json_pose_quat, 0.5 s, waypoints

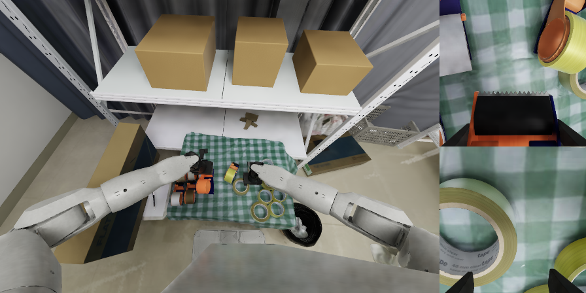R 435 -122 102, 0 0 -100, -1 -100 0, 51. L 469 136 211, 14 -27 -95, -10 -96 26, 56. Base. Camera 161 60 1007, 51 1 -86, 0 -100 -1
{"right": {"position": [0.435, -0.122, 0.102], "rotation": [0.002, -1.000, 0.003, 0.000], "gripper": 0.051}, "left": {"position": [0.469, 0.136, 0.211], "rotation": [0.133, 0.987, -0.041, 0.076], "gripper": 0.056}, "base": [0.000, 0.000, 0.000]}

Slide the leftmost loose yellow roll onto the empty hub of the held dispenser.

{"right": {"position": [0.429, -0.120, 0.086], "gripper": 0.050}, "left": {"position": [0.470, 0.136, 0.211], "rotation": [0.129, 0.988, -0.044, 0.074], "gripper": 0.040}}
